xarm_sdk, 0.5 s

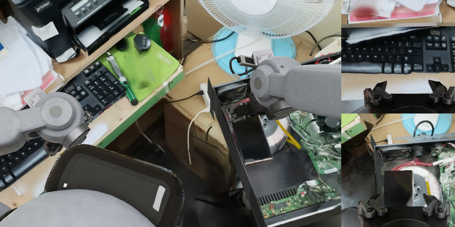R 509 -109 90, 24 4 -97, 47 -88 8, 90. L 336 316 57, 25 23 -94, 88 -46 12, 90. Camera -9 -58 1042, 44 14 -89, 30 -95 0
right.set_servo_cartesian([508.5, -108.9, 90.3, 175.5, -13.3, 29.1])
right.set_gripper_position(850)
left.set_servo_cartesian([335.7, 316.2, 56.7, 172.8, -18.2, 64.7])
left.set_gripper_position(850)

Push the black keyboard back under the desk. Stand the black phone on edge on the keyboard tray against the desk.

right.set_servo_cartesian([509.7, -105.9, 58.0, 175.9, -13.2, 29.1])
left.set_servo_cartesian([335.9, 348.2, 14.4, 174.7, -20.1, 64.6])
